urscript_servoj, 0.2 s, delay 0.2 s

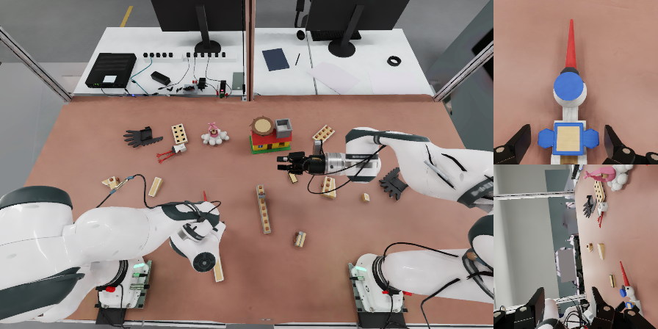R joints -2 -1 27 -149 112 113 -55, 387 -121 276, 10 98 -16, -11 -15 -98, 57. L joints -86 14 13 -151 64 149 -148, 192 185 29, 50 14 -85, 26 -97 -1, 83. Camera 1 -1 1046, 44 1 -90, 1 -100 -1
servoj([-0.0319, -0.0204, 0.4648, -2.5946, 1.9526, 1.9806, -0.9555]) # right
rq_move(91) # right
servoj([-1.4940, 0.2500, 0.2297, -2.6371, 1.1181, 2.5960, -2.5811]) # left
rq_move(17) # left

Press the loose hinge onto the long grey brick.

rq_move(90) # right
servoj([-1.4921, 0.2318, 0.2224, -2.6428, 1.1070, 2.5861, -2.5738]) # left
rq_move(16) # left
